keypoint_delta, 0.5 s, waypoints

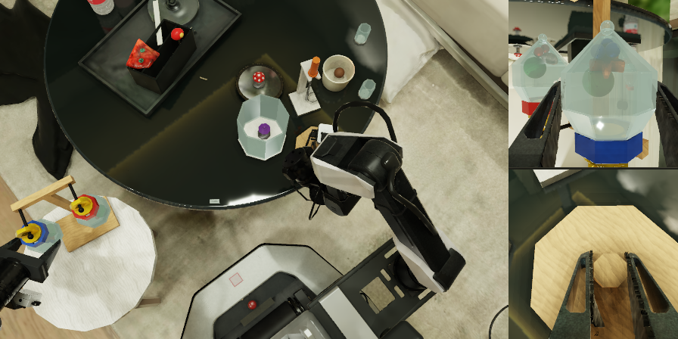R 163 963 350, 10 61 79, 99 1 -13, 22. L -437 854 110, 23 57 79, -96 1 27, 66. Camera 992, 0 96 29, 100 0 0

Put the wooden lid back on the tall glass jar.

R501427499513500498484500502 L500500503514499496486500503
